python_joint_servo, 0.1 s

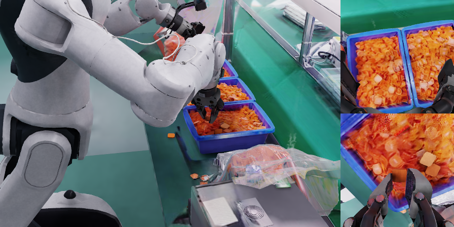R joints -20 -55 6 -98 -25 5 67, 404 -52 98, 15 27 -95, 87 -50 0, 20. L joints 89 -83 -94 -126 79 -6 -63, 460 262 214, 81 -7 -58, -11 -99 -3, 121. Camera 107 -1176 787, 14 85 -51, 99 -16 0
right.servo_j([-0.349, -0.962, 0.108, -1.715, -0.440, 0.083, 1.166])
right.gripper.move(0.020)
left.servo_j([1.556, -1.455, -1.644, -2.202, 1.381, -0.102, -1.101])
left.gripper.move(0.121)

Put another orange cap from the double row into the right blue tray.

right.servo_j([-0.353, -0.985, 0.108, -1.616, -0.448, 0.029, 1.116])
right.gripper.move(0.000)
